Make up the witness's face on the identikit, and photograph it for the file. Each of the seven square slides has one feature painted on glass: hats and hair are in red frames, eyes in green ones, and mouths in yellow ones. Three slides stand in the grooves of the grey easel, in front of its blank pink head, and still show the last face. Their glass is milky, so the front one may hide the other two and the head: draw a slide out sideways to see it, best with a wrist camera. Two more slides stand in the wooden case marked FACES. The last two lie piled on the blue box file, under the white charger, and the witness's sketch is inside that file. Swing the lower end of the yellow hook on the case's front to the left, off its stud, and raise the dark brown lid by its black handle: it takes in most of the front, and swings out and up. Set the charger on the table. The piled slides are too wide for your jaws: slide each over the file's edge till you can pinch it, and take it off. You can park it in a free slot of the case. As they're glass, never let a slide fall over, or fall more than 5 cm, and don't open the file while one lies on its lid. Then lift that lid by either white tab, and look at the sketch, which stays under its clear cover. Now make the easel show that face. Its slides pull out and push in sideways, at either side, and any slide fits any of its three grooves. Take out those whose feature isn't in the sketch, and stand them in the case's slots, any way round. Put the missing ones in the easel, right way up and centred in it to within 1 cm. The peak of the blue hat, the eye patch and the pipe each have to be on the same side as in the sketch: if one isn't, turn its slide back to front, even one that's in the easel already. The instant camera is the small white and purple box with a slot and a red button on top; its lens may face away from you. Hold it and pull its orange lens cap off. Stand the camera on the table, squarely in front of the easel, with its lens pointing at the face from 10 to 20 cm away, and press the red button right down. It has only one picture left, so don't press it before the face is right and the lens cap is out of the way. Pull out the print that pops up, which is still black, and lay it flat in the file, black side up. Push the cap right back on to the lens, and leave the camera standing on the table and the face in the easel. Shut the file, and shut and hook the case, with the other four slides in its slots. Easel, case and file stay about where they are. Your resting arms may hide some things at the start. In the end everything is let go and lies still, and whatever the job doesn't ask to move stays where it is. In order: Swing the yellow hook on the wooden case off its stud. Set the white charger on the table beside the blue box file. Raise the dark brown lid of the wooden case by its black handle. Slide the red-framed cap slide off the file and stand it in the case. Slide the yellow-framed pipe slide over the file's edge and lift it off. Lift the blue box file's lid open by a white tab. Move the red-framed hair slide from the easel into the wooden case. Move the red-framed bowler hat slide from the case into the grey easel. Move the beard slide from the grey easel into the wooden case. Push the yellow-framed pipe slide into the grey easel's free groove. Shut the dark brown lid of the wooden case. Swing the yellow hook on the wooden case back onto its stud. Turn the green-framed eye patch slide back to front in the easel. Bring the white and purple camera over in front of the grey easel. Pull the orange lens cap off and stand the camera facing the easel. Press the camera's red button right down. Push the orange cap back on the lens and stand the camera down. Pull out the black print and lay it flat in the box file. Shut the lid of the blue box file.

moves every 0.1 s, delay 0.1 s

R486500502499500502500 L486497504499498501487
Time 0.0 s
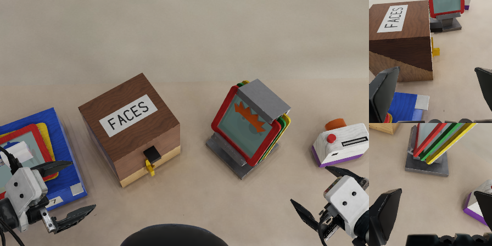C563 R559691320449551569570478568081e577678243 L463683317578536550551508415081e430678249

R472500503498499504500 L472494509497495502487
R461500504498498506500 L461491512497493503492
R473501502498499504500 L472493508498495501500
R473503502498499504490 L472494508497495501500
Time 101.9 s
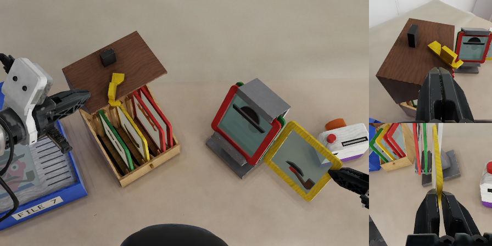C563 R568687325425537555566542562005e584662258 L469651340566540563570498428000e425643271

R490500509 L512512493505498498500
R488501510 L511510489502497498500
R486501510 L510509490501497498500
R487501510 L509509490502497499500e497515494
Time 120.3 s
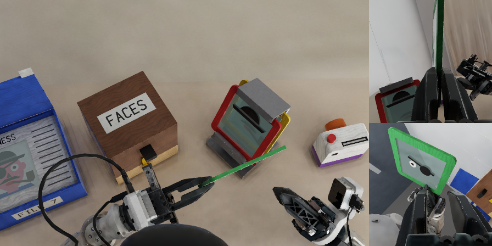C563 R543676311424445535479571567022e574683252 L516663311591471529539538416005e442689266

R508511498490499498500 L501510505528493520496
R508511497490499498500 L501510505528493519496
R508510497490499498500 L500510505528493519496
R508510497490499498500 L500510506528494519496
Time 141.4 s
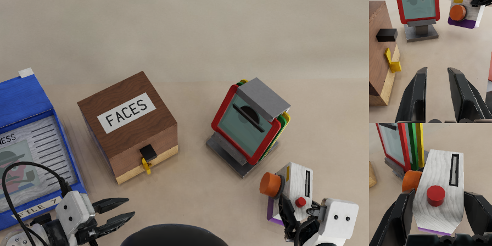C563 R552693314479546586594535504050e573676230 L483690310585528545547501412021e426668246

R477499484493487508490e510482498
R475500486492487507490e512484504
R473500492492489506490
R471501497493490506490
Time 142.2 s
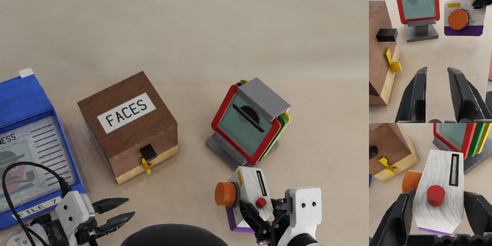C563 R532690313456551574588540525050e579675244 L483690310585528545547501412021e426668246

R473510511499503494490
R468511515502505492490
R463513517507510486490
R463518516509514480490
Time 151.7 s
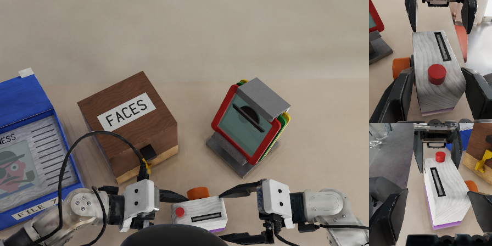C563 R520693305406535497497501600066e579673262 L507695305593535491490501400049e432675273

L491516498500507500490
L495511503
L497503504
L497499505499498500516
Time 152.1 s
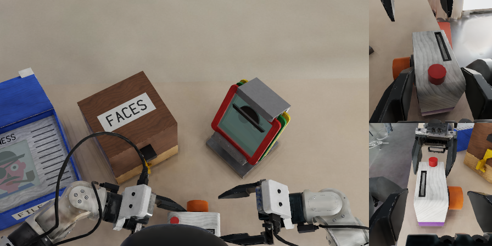C563 R520693305406535497497501600066e579673262 L506699303592535484482502402049e433676274

L497499505499498500516
L497499504499498500513
L496501504
L497500504
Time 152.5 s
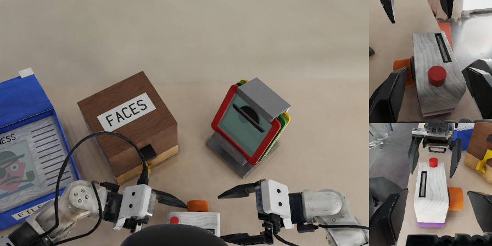C563 R520693305406535497497501600066e579673262 L506699303592535484482502402063e433676274

L497501503
L498501502
L498501501
hold
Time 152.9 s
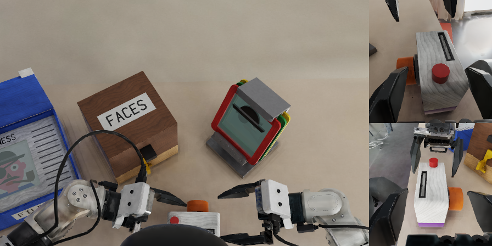C563 R520693304406535497497501600066e579673262 L505699304593535485484502401063e433676274

hold
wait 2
R495507497500502500500 L493492502
R490515493500504500500 L487484503
R485521493500503500500 L482478502
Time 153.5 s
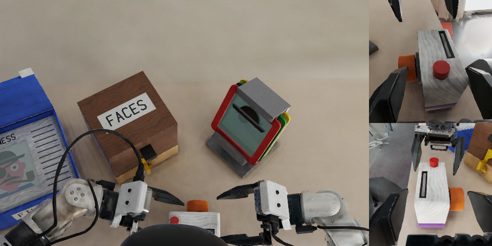C563 R518695304406535498499502600066e578675262 L503697305592536486484501401063e432674274

R482523496 L483474500
R488516499 L490482500
R496509500 L497490500
R501503500500501500460 L500497500
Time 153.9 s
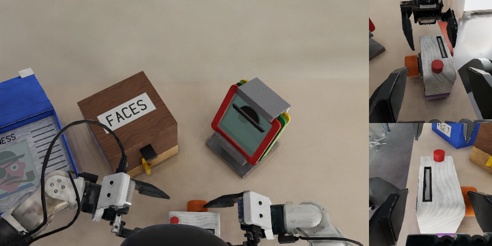C563 R513700303406535499499501600066e576678261 L498691305592535486484501401063e429669273

R500501500500501500460
R501501500500500500460
R500501500500500500460
R501501500500500500460
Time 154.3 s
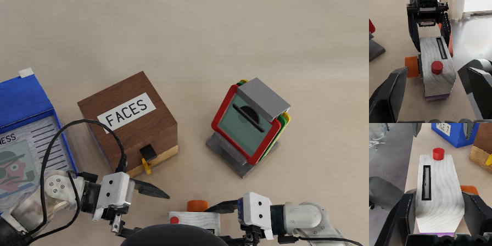C563 R513700303406534499500501600044e576678261 L498691305592535486484501401063e429669273

R500501500500500500460
R501488499506498500490 L500490501496498495500
R502474498513496499490 L499479501493496489500
R502466497522493499490 L499470502488492483500
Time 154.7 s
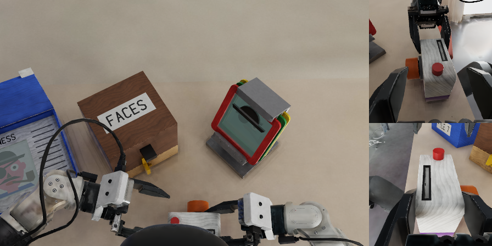C563 R514699302407537499498497600044e577677261 L498688305595529486486498401063e429670272

R500463498528491501490 L500466504485490479500
R500466498532490501490 L502467505485489477500
R502468497533490499490 L503470507485488477500
R502469496533490499490 L504474507485488476493
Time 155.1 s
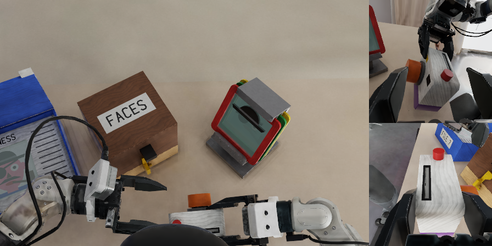C563 R515689301408539501486465593044e580673260 L498678307600503496497481402063e428671268

R502470496533491499490 L505475508485488476493
R501470496533492499490 L505479508485488477500
R501471497533492498490 L505482506485488478500
R499471497533492499490 L506487504485488479500
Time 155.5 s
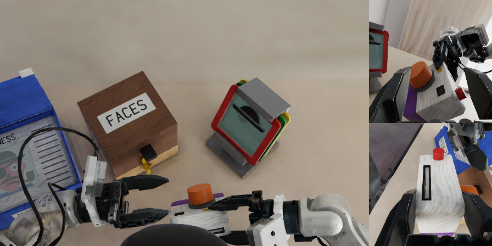C563 R516681299410543506475436572044e581670259 L499671309596477513503462408057e430676264

R498472498533493499490 L507490503485489479500
R498479499523496500490 L506494501491493487500
R499487500512498500490 L504498499496498494500
R499493501504500501490 L502500498
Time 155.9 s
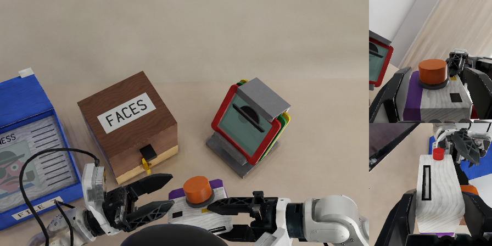C563 R515675299411543512468420551044e582668259 L501669311589463527505450414057e432681260

R499494501 L502501498
R499494501 L502501498
R500494502 L502501498
R500496501 L502501498
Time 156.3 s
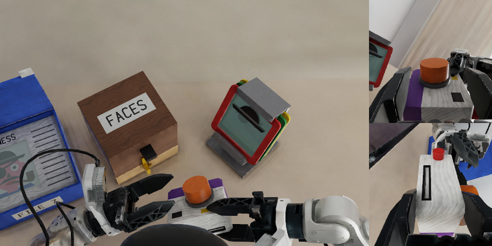C563 R515674299411543513468419550044e582668259 L501669310589463526504449414057e432681260

R500497501
R500498500
hold
hold
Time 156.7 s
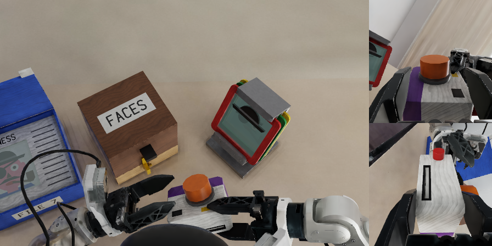C563 R515674299410542513469419549044e582668259 L501669310589463526504449414057e433681260

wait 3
L510498503
L521496505499500500500
L528496505
L527499504
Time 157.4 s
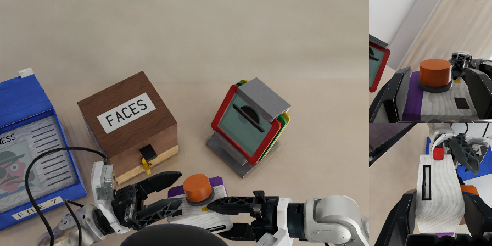C563 R515674299410542513469419549044e582668259 L507667311588462527504449414057e435684262

L520501503
L511502501
L504502500
L502502499
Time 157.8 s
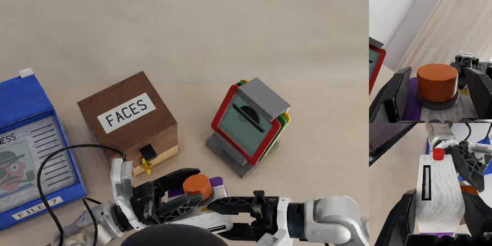C563 R515674299410542513469419549044e582668259 L511667312589462527504449414057e438686265

L501501499
L501501499499501501460
L501501499499501501460
L501501500499501501460
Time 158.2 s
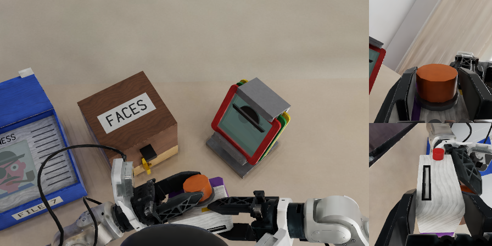C563 R515674299410542513469419549044e582668259 L511667312589463527504448414040e438686265

L501501499500501500461
L501501499500501500461
L500501499500500500461
L499497502
L498493504
L496490506
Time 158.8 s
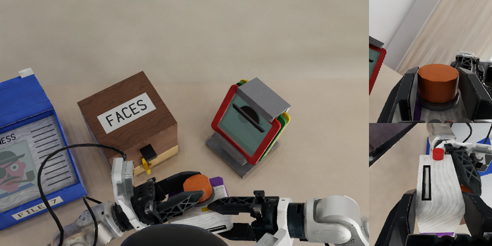C563 R515674299410542513470419550044e582668259 L512667313589463526504448415040e438685266

L495487507
L493484509
R500502499 L492482510
R500502499 L493486508501498498490
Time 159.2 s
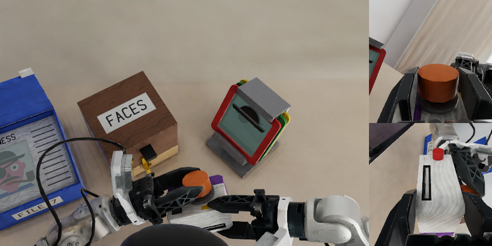C563 R515673299410541514470418549044e582668259 L511664314590465525503447415040e437684268

L495490506501498498490
L497495504
L498495503
L497495503
